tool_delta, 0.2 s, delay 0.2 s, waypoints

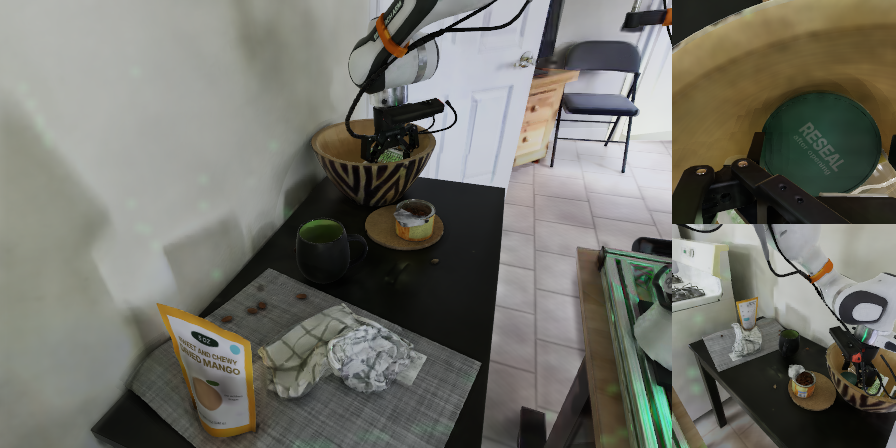R 118 443 906, 6 99 -8, -89 1 -46, 89. Camera 531, -2 55 84, 100 4 0

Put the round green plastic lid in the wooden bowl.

R509499448500501500501
